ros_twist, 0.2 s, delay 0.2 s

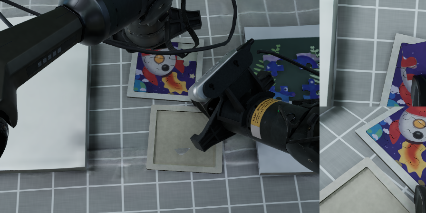R 319 -28 16, 54 55 -64, 71 -70 -1, 0. L 392 48 64, 30 1 -95, 13 -99 3, 8. Camera -25 19 711, 43 2 -90, 1 -100 -2

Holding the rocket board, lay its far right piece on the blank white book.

right_twist: {linear: {x: 0.000, y: 0.000, z: 0.000}, angular: {x: 0.00, y: 0.00, z: 0.00}}
right_gripper: {position: 0.000}
left_twist: {linear: {x: -0.009, y: 0.104, z: 0.001}, angular: {x: 0.00, y: 0.00, z: 0.02}}
left_gripper: {position: 0.002}
